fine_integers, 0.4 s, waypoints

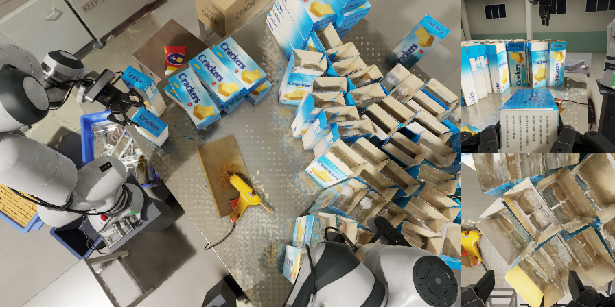R 432 -281 396, 0 0 -100, 0 -100 0, 89. L 254 441 254, 30 -94 -18, -95 -30 -1, 57. Camera 257 -41 1173, 16 20 -97, 77 -63 0
43219,-28068,39561,31370,-50,-65,8920,25393,44126,25360,15780,-11711,13299,5731

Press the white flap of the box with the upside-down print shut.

43228,-28076,39560,31419,89,25,8914,25289,44867,25385,15749,-11672,13309,5668
